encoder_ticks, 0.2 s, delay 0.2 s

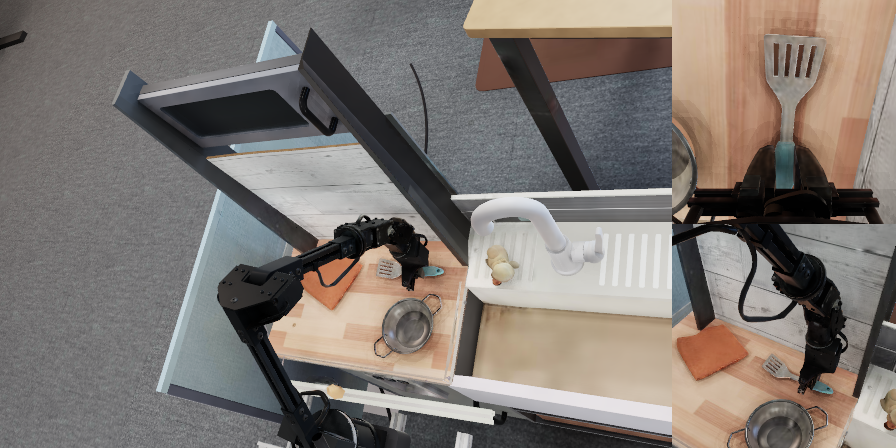R joints -8 29 24 1 39 78, 312 -39 20, -1 1 -100, 100 6 -1, 16. Camera -9 -502 913, 35 56 -75, 21 -83 -52
1951,2375,2316,2054,2487,2938,16

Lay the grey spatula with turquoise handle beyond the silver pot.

1951,2388,2313,2048,2479,2936,0
